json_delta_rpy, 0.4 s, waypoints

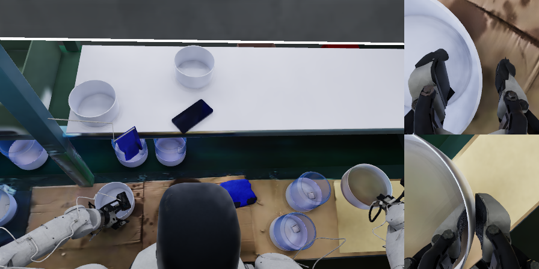R 250 -759 327, 51 -40 -76, -71 -70 -11, 7. L 296 255 65, 26 -50 -83, -89 -45 -1, 50. Camera -7 26 1354, 47 -9 -88, -6 -100 7

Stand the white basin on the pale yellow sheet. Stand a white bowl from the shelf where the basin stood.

{"right": {"position": {"x": -18.7, "y": -47.9, "z": -36.3}, "rotation": {"roll": 0.0, "pitch": -0.1, "yaw": -10.2}, "grip": 0.00}, "left": {"position": {"x": -2.0, "y": 0.7, "z": 0.1}, "rotation": {"roll": 0.0, "pitch": 0.2, "yaw": 0.1}, "grip": 0.42}}
